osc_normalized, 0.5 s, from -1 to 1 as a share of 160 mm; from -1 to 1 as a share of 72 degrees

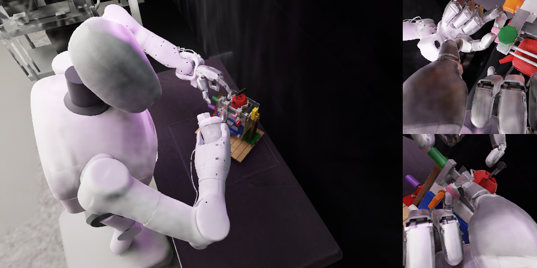R 478 54 203, 45 89 0, 11 -6 99, 4, tips -43 -88 189, -43 -100 191, -27 -77 96, -7 -80 91, 11 -88 81. L 469 79 249, -8 -84 -54, 93 -25 26, 68, tips -57 57 196, -57 137 197, -27 77 97, -6 80 92, 12 87 83. Camera 120 -559 1063, 22 52 -83, 92 -40 -1

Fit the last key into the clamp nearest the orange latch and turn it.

[0.006, -0.013, 0.003, -0.113, -0.042, -0.018, 1.00, 0.000, 0.000, 0.000, 0.000, 0.000, 0.000, 0.000, 0.000, 0.000, 0.000, 0.000, 0.000, 0.000, 0.000, 0.000, 0.000, 0.000, 0.000, 0.000, 0.000, 0.000, -0.45, 0.000, 0.000, 0.000, 0.000, 0.000, 0.000, 0.000, 0.000, 0.000, 0.000, 0.000, 0.000, 0.000, 0.000, 0.000]
